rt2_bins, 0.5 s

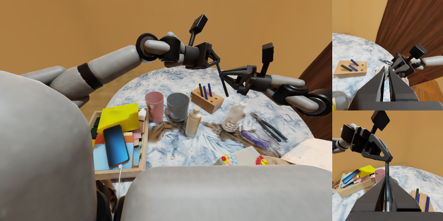R 444 -147 334, 50 86 0, 86 -50 0, 9. L 463 -113 378, 25 -94 -24, -83 -33 45, 8. Base. Camera 66 61 540, 69 1 -72, -1 -100 -2

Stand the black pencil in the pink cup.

0 128 128 128 128 128 128 170 130 129 127 128 129 129 252 128 128 128
